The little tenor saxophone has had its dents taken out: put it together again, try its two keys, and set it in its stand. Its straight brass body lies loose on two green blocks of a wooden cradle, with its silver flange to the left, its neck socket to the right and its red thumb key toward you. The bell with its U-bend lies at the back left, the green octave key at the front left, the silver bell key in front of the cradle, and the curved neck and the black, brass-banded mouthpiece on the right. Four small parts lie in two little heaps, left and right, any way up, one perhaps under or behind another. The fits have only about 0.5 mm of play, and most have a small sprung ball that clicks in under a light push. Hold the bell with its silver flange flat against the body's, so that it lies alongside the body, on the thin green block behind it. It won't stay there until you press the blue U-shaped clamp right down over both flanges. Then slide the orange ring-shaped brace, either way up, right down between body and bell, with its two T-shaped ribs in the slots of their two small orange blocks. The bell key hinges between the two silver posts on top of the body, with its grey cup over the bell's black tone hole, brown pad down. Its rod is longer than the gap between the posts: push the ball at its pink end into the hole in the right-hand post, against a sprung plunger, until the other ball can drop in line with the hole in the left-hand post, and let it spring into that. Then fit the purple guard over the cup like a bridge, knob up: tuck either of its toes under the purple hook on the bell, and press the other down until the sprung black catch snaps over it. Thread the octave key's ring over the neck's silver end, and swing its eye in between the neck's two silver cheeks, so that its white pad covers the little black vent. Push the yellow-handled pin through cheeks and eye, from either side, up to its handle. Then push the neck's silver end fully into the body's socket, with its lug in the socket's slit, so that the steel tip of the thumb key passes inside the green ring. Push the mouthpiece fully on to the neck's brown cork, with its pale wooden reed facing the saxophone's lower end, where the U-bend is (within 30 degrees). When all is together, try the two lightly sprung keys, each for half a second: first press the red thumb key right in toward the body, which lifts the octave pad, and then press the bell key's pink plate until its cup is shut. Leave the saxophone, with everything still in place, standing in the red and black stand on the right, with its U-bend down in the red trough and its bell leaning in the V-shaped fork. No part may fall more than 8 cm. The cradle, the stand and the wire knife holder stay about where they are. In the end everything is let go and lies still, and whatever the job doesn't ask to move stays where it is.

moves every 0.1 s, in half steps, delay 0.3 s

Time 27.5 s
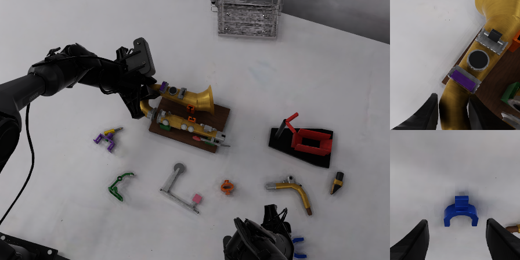C570 R547715267547588503492501600051 L478711355559579517526501403028

R494488508504502488500
R497488510504500494500
R497490510
R497490510
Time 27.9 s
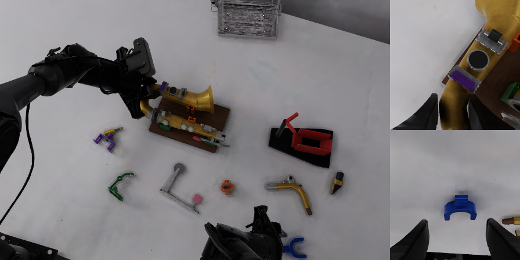C570 R546714267559581504492501600051 L478711355559579517526501403028

R497490510
R496492508
R498496505
hold
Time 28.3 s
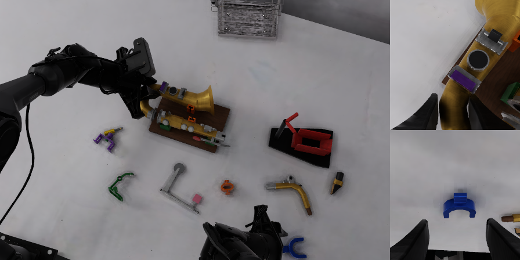C570 R546713267560580504492500600051 L478711355559579516526501403028

hold
hold
hold
R504516499501502502480
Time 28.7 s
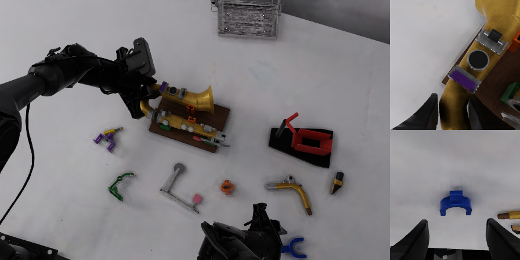C570 R545713268561579505492499600051 L478711355559579516526501403028

R506530500499502503480
R506536500499502503489
R506538498
R508534497
R506524498
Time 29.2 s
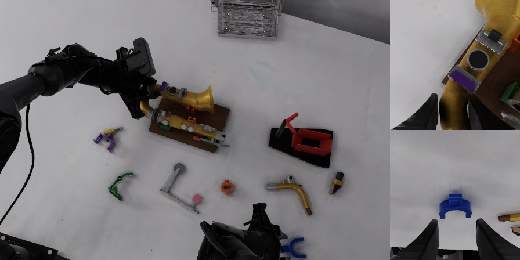C570 R545715268561579505493499600032 L478711355559579516526501403028

R508520497
R509518497
R511520496
R513522495
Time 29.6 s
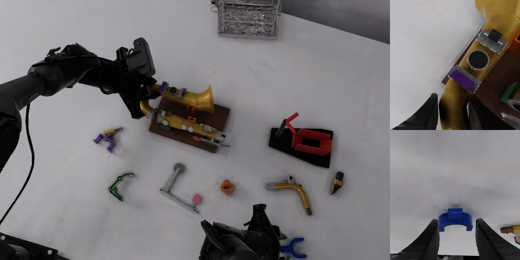C570 R546719268561579505493499600032 L478711355559579516526501403028

R511520496
R509514497
R505510496
R502508495
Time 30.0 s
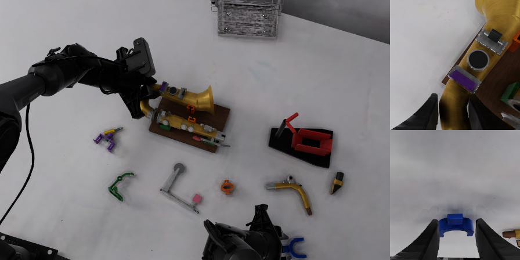C570 R547721268561579505493499600032 L478711355559579516526501403028

R502508495
R502508495
R502506495
R501504497
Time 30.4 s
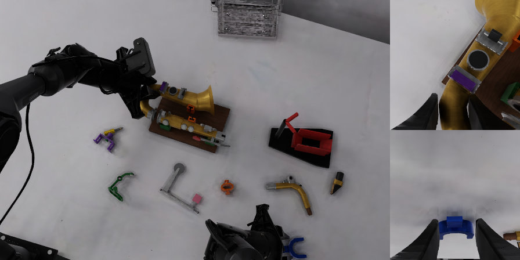C570 R548721269561579505493499600032 L478711355559579516526501403028

hold
hold
hold
R500500500500502500468
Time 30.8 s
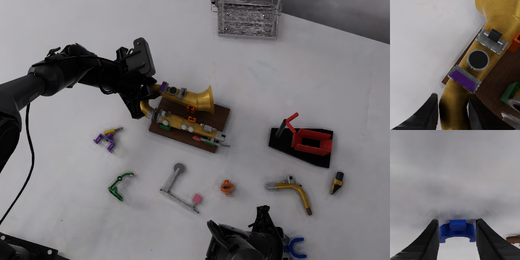C570 R548722268560580505493500600032 L478711355559579516526501403028

R500500500500500500468
R500500500500500500482
R500500500500500500487
R500500500500500500487
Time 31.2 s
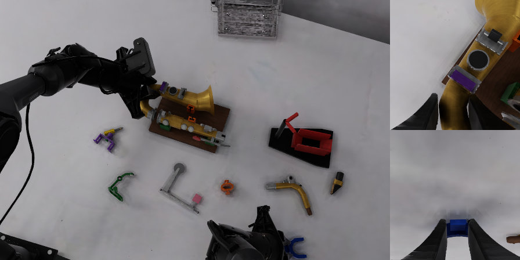C570 R548722268560580504493500600015 L478711355559579516526501403028

R500500500500500500487
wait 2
R492474501501502504490
R485448501504502505490
R477430512510508518490
R472422523518514526490
R468422530523518534490
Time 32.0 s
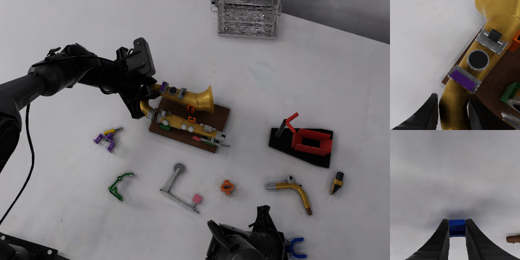C570 R548721268560580505493499600013 L478711355559579516526501403028

R467422533524518538490
R466420535522518539490
R462418537523516541490
R457414541524514543490
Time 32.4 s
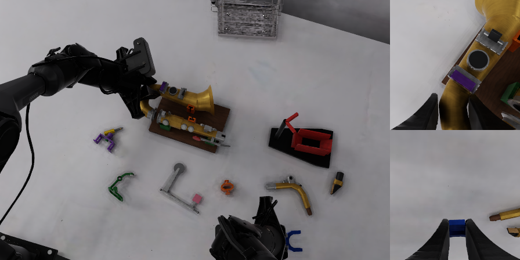C570 R544711272548587509501489599013 L478711355559579516526501403028

R455412541524512543490
R450408545524510543490
R448404550524506544490
R443402554525504546490
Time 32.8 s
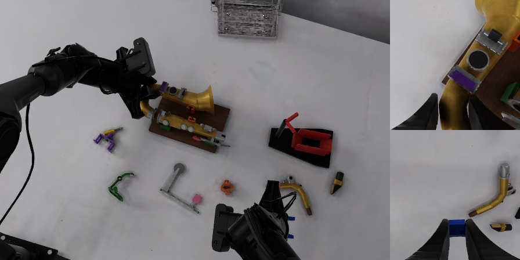C570 R538699278530594517514478597013 L478711355559579516526501403028

R438400558523502547490
R432402565522500550490
R427402570522496550490
R427416570519494546490
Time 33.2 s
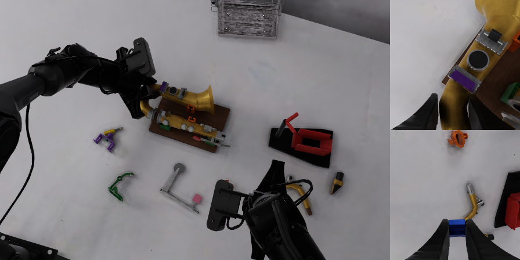C570 R531686286509596527525471593013 L478711355559579516526501403028

R429432568515492543490
R437446561511492536490
R437458563508492535490
R434466566509490537490
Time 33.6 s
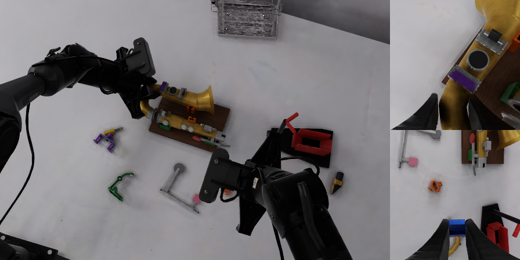C570 R521673297486592536532470590013 L478711355559579516526501403028

R435472563508490535490
R434484566506490534490
R436492570504492535490
R436500571502492535490
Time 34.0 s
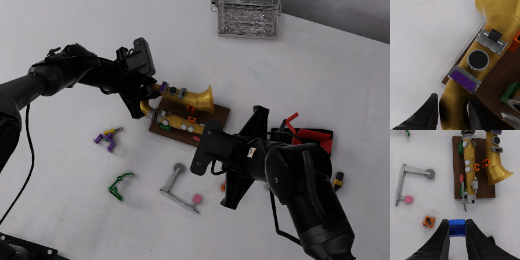C570 R512670306468588536534475591013 L478711355559579516526501403028

R437510567501492534490
R435516563501492534490
R435522561501494532490
R453508546502496525490
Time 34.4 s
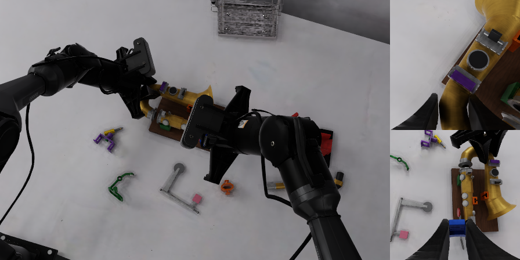C570 R503673316452582533534483592013 L478711355559579516526501403028

R457510545502496523490
R453516548502496525490
R451522553503498527490
R460514542504498522490
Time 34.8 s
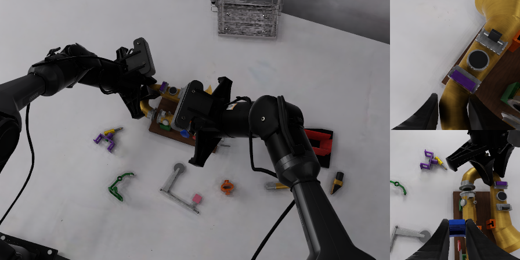C570 R495681324441575528533491594013 L478711355559579516526501403028

R465508538505500520490
R468502535506500517490
R467500533506500517490
R470498528505498515490
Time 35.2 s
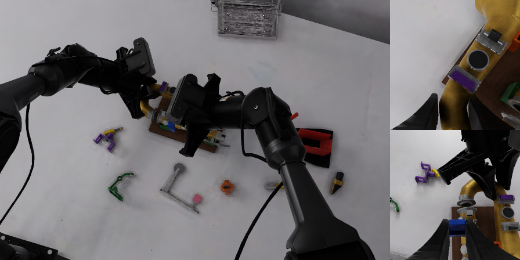C570 R489688330433569526533497594013 L478711355559579516526501403028

R472494523507498513490
R475488519506498511490
R476484517508498510490
R478484516507498508490
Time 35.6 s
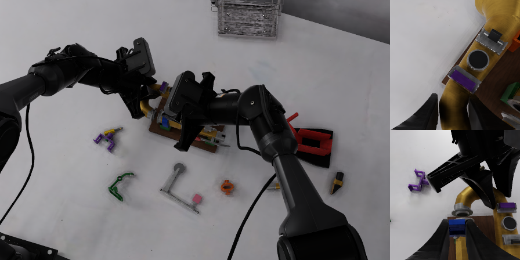C570 R486693334429565526534500594013 L478711355559579516526501403028

R477484514507498508490
R477486514505498509490
R481482511505500509490
R482478509507500508490
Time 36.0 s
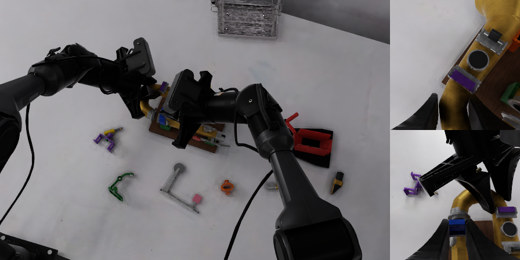C570 R485695336427563526534501594013 L478711355559579516526501403028

R485474505506498506490
R487476505506498504490
R487476505506498504490
R487476505506498504490
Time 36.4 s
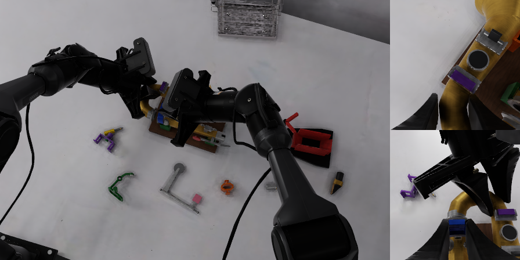C570 R484696338426562526534502594013 L478711355559579516526501403028

R489478504506498504490
R492484501
R496490501
R498494501
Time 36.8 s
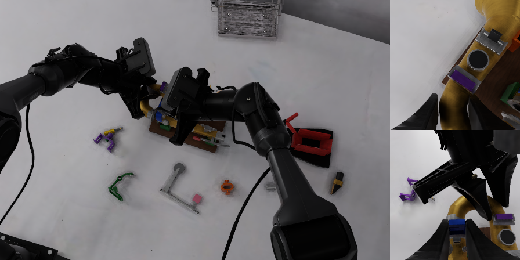C570 R483695338425561527534501594013 L478711355559579516526501403028

R500496500
R500496500
hold
R500504500 L506500498
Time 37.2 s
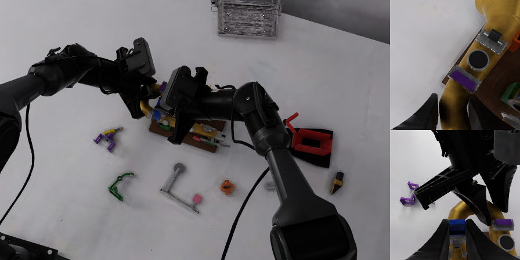C570 R482694338425560527534500594013 L478711355559579516526501403028

R498510501 L511500496500498500490
R498510501 L510500499
R496514499 L512500498
R496518499 L510500499
R497520499496502501490 L507500502
R498524501 L503500503
R500524500 L501500504
